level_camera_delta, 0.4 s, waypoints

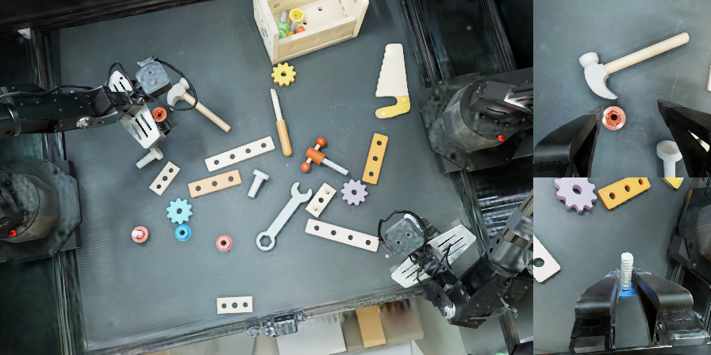R 275 792 66, -4 74 67, 68 -48 56, 9. L -221 803 296, 42 86 30, 56 3 -83, 59. Camera 862, -1 98 19, 100 1 0

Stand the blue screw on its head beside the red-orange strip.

R520507529511492536491 L500500500
